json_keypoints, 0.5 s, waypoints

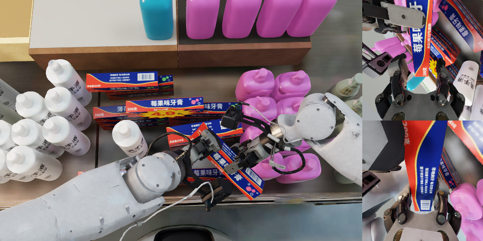R 358 -117 262, -31 69 -65, 60 -39 -70, 51. L 396 -51 294, 40 -55 -74, -41 61 -68, 67. Camera 242 12 1127, 26 -1 -97, -3 -100 0
{"right": {"points": [394.7, -200.1, 340.8, 336.4, -103.0, 287.4, 378.9, -131.1, 237.5]}, "left": {"points": [348.5, 14.9, 382.2, 378.2, -24.2, 264.3, 414.1, -77.6, 323.4]}}

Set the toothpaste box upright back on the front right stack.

{"right": {"points": [394.7, -198.6, 342.1, 341.1, -104.7, 283.2, 374.0, -126.1, 244.7]}, "left": {"points": [354.6, 5.8, 371.3, 384.0, -33.6, 253.4, 419.9, -87.1, 312.8]}}
